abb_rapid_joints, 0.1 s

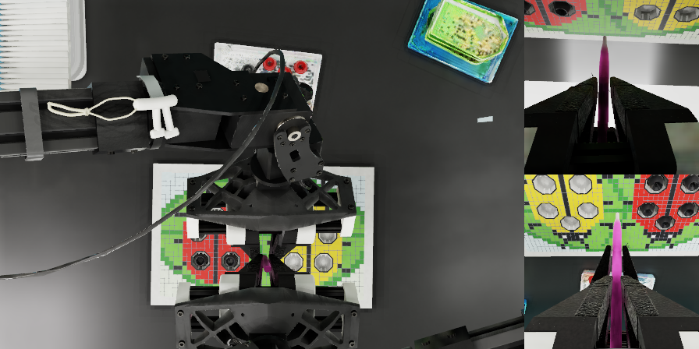R joints 20 29 -15 -20 85 -66, -88 -8 120, 37 0 -93, 1 100 0, 7. L joints 7 32 -8 -38 78 -73, -76 -8 86, -61 5 -79, 0 -100 -6, 7. Camera -4 -2 730, 1 -1 -100, -1 -100 1
T_ROB_R: MoveAbsJ [20.0,28.8,-14.8,-20.2,85.3,-66.3], vmax, fine, tool0;
T_ROB_R: g_MoveTo 7.1;
T_ROB_L: MoveAbsJ [6.5,32.1,-8.0,-38.1,77.7,-72.8], vmax, fine, tool0;
T_ROB_L: g_MoveTo 6.8;

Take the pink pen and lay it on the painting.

T_ROB_R: MoveAbsJ [20.1,29.0,-14.9,-20.1,85.5,-66.3], vmax, fine, tool0;
T_ROB_R: g_MoveTo 0.0;
T_ROB_L: g_MoveTo 0.0;
